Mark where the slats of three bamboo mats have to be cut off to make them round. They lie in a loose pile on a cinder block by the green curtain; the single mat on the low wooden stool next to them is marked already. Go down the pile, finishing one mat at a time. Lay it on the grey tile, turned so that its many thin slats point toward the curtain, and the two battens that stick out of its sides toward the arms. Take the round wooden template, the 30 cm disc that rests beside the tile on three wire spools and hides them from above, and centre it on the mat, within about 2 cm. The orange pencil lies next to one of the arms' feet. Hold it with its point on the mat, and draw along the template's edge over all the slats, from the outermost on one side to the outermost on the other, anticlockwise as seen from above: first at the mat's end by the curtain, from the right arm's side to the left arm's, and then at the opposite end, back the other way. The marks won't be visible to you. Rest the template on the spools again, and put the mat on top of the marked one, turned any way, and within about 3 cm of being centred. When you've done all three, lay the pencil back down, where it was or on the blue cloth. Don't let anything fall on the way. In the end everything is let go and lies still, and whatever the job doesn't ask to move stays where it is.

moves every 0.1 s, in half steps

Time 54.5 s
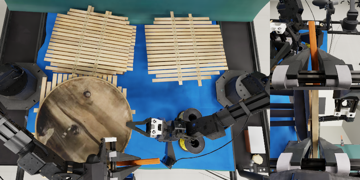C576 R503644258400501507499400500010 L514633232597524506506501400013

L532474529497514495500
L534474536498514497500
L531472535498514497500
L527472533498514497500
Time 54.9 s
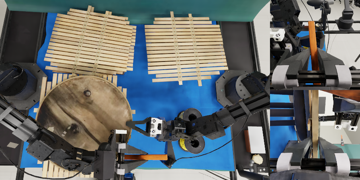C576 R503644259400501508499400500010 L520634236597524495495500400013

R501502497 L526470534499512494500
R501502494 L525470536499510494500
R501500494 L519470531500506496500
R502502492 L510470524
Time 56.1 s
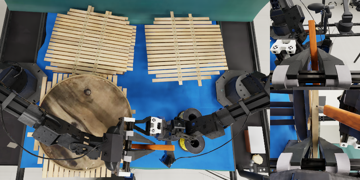C576 R503644259400501508499400500010 L524630243597522491491500400013

R502500492 L495498489
R502500492 L495498489
R502500492 L495500489
R502500492 L496502490
R502500492 L497502492
R502500492
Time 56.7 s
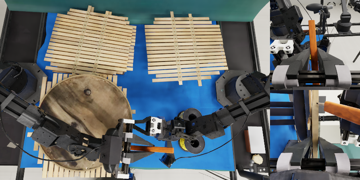C576 R503644259400501508499400500010 L524630241597522490490500401012

R502500492
R502500492
R502500492
R502500492 L503482501
R502500492 L504466500
R502500492 L489454493501502497500
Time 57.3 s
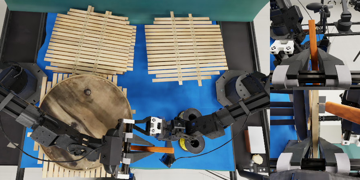C576 R503644259400501508499400500010 L523628241597523490490500401012

R502500492 L474444488499504494500
R502500492 L448450480496508490500
R502500492 L427464477497512488500
R502500492 L417474476498512489500
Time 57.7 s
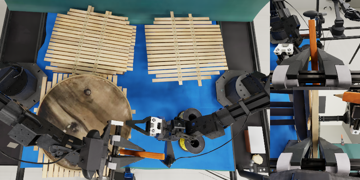C576 R503644259400501508499400500010 L516621239597518486486499401012

R502500492 L416480474500512488500
R502500492 L418486471501514490500
R502500492 L421494467501514494500
R502500492 L424500465502516496500
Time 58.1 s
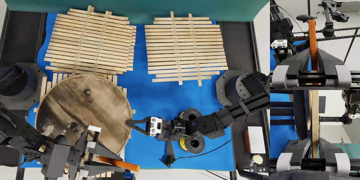C576 R503644259400501508499400500010 L500617233597511477477499403012

R502500492 L427506463502516499500
R502500492 L431512460503516501500
R502500492 L434514458502516503500
R502500492 L433518457503516505500
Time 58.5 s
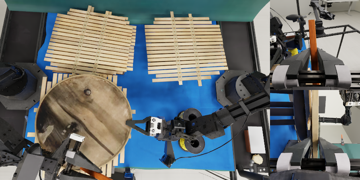C576 R503644259400501508499400500010 L487617226594511467467499406012

R502500492 L435520456503516505500
R502500492 L439524458506516506500
R502500492 L444524462506514506500
R502500492 L462530477505510504500
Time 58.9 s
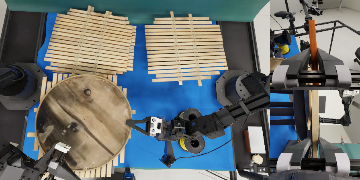C576 R503644259400501508499400500010 L476619219590514459458499409012

R502500492 L482536490504504502500
R502500492 L497542499
R502500492 L501544502
R502500492 L503540501
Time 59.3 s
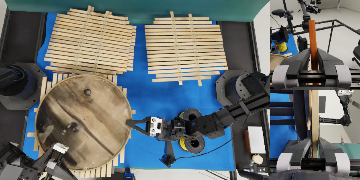C576 R503644259400501508499400500010 L474622219590513458457498410012

R502500492 L503530498
R502500492 L503524498
R502500492 L503524498
R502500492 L503520498
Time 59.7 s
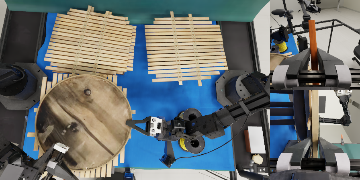C576 R503644259400501508499400500010 L474623219590513458457499410012

R502500492 L503520498
R502500492 L503516498
R502500492 L502510499
R502500492 L500506500
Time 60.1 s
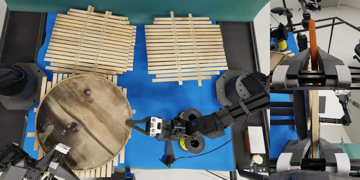C576 R503644259400501508499400500010 L475626218589515458457500410012

R502500492
R502500492
R502500492
R502500492
R502500492 L502508503499500503500
R502500492 L503518505500500504500
R502500492 L505524509503500505500
R502500492 L506524510503500505500
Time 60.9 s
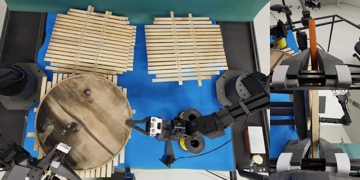C576 R503644259400501508499400500010 L475628218589517457457500410012

R502500492 L510522508
R502500492 L510520505
R502500492 L510512505
R502500492 L508506505
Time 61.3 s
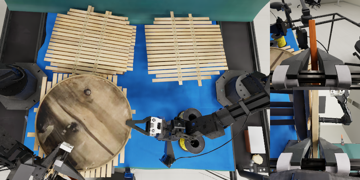C576 R503644259400501508499400500010 L475631219588518457456500410012

R502500492 L506504506
R502500492 L505504504
R502500492 L506504506
R502500492 L506504506
R502500492 L503502505
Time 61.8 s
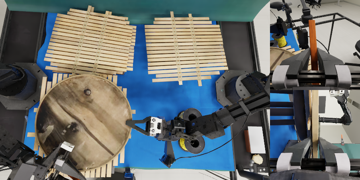C576 R503644259400501508499400500010 L476631219589518457457500410012

R502500492
R502500492
R502500492
R502500492
R502500492
R502500492
R502500492
R502500492
R502500492 L511500503499492498500
R502500492 L524498504498486497500
R502500492 L533496503499480494500
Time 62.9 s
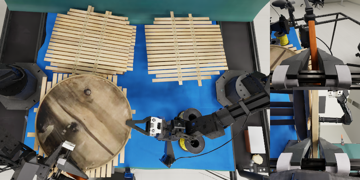C576 R503644259400501508499400500010 L478633220591519462461499408013

R502500492 L536490501499478494500
R502500492 L537486503497478492500
R502500492 L538484505497478492500
R502500492 L536484506497478492500
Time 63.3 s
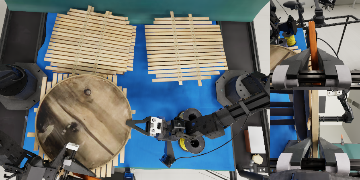C576 R503644259400501508499400500010 L483633221595517472472500404013

R502500492 L537482507496476490500
R502500492 L537480507497476492500
R502500492 L537482510497476492500
R504500491 L535482511496478493500
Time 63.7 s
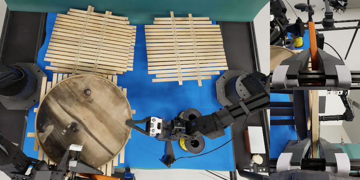C576 R503644259400501508499400500010 L488633223598514487487501401012

R502500492 L536482513496476493500
R502500492 L537482515499476494500
R502500492 L534482514499478494500
R502500492 L533480512499480494500
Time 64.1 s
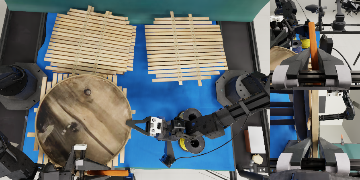C576 R503644259400501508499400500010 L494633226599513501500501400012

R502500492 L532482511497482495500
R502500492 L532482511497482495500
R502500492 L532482513497484495500
R502500492 L530480514499484494500
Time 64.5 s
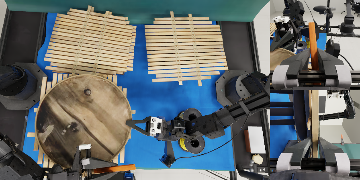C576 R503644259400501508499400500010 L498634229599512511511501401012

R502500492 L530480514499484494500
R502500492 L533480515499486494500
R502500492 L534480517497490492500
R502500492 L533478512497496492500
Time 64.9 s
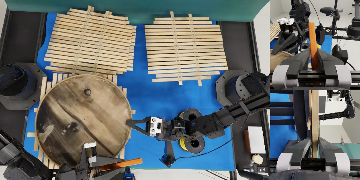C576 R503644259400501508499400500010 L503634232598510518518502402012

R502500492 L534478509497502492500
R502500492 L535478507497506492500
R502500492 L536478506496508493500
R502500492 L534480505496510493500
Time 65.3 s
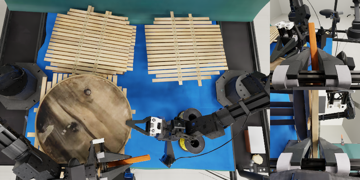C576 R503644259400501508499400500010 L509633234598508515515501401012

R502500492 L534480505497510492500
R502500492 L531482504499514494500
R502500492 L530484503499518494500
R502500492 L528484504500522496500
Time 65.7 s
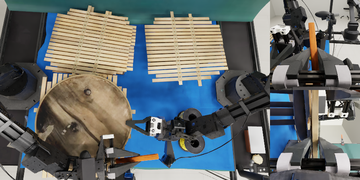C576 R503644259400501508499400500010 L515633235600507507507500400012

R502500492 L529480505499524494500
R502500492 L529476513499526494500
R502500492 L529474513499528494500
R502500492 L527472516499530494500
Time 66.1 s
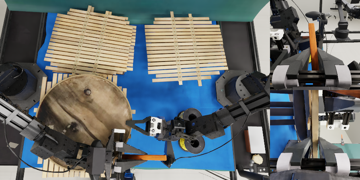C576 R503644259400501508499400500010 L520634235599506490490499400012

R502500492 L526472519499530494500
R504500491 L525474525500528493500
R503500489 L525474529500526493500
R503500489 L518472529502514492500
